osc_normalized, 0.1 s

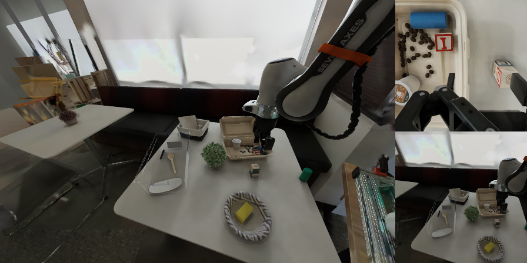R 421 -96 122, -1 -4 -100, -63 77 -3, 70. Camera 334 401 518, 56 -62 -56, -77 -63 -7

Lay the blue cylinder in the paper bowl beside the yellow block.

[0.012, -0.140, -0.034, 0.009, -0.009, -0.002, -0.61]
